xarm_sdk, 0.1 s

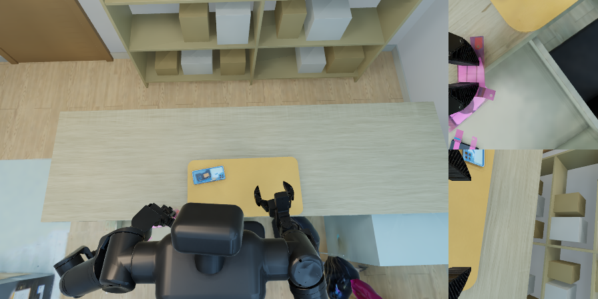R 277 -230 219, 83 11 -55, 15 -99 3, 105. L 160 237 15, 1 0 -100, -81 58 -1, 22. Camera 46 -44 1406, 31 1 -95, -2 -100 -1
right.set_servo_cartesian([277.5, -229.9, 219.0, 176.6, -56.7, 11.5])
right.set_gripper_position(850)
left.set_servo_cartesian([159.8, 236.8, 14.6, -179.4, 0.1, -125.8])
left.set_gripper_position(181)

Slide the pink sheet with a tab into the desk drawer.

left.set_servo_cartesian([145.8, 245.7, 13.6, -179.8, 0.1, -125.7])
left.set_gripper_position(175)
